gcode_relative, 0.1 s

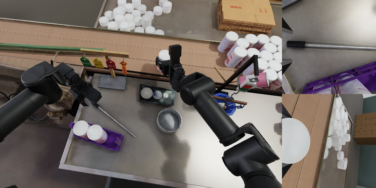R 685 -9 132, 85 31 -43, 34 -94 0, 63. L 417 325 90, -4 -11 -99, -89 46 -2, 45. Camera 156 37 785, 42 6 -90, 14 -99 0

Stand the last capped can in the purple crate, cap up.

T1 G91 G1 X-0.4 Y0.4 Z0.9 A0.0 B0.0 C0.0 S21.7
T2 G91 G1 X-0.5 Y-1.1 Z-1.3 A0.2 B0.0 C-0.1 S44.5
